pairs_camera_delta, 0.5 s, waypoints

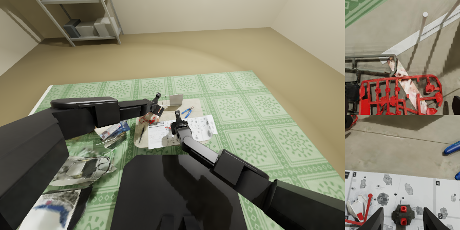R 30 59 650, -15 -20 97, 97 -19 12, 38. L -127 -45 733, 10 8 99, 88 46 -12, 99. Base. Camera 645, 0 -50 -86

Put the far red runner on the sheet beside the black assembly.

R: position x=+0 y=+0 z=+0 grip=+1 | L: position x=+0 y=+2 z=+6 rotation rx=+0.2 ry=+0.8 rz=+0.3 grip=+1 | base forward=+0 left=+0 turn_left=+0.0
